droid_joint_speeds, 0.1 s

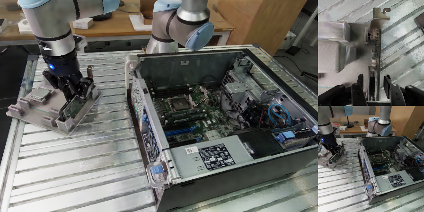R joints 23 -79 120 -128 -93 -33, 293 -377 77, -6 4 -100, 54 84 0, 38. Camera 752 -305 506, -64 28 -72, 29 95 12

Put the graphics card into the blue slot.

[0.00, 0.00, 0.00, 0.00, 0.00, 0.00, 0.62]
